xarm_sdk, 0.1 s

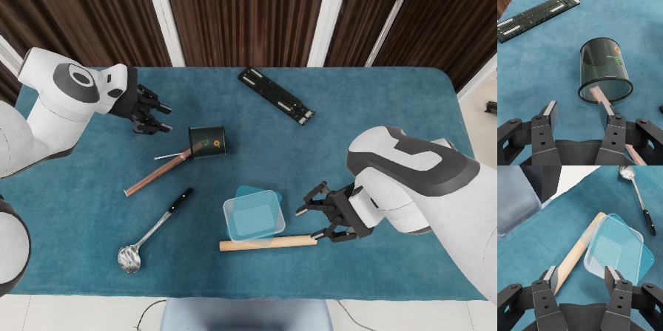R 398 -163 130, -14 64 -76, 78 54 31, 53. L 692 194 119, 7 -66 -75, -99 -11 0, 48. Camera 212 -21 868, 41 -1 -91, -2 -100 0
right.set_servo_cartesian([397.8, -163.4, 130.1, 157.7, -35.0, 138.0])
right.set_gripper_position(533)
left.set_servo_cartesian([692.2, 193.8, 119.2, 179.7, -41.4, -83.3])
left.set_gripper_position(482)

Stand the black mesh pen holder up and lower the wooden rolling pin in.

right.set_servo_cartesian([386.1, -176.3, 113.0, 164.6, -40.9, 121.4])
right.set_gripper_position(535)
left.set_servo_cartesian([690.9, 193.0, 118.7, 179.5, -41.2, -83.2])
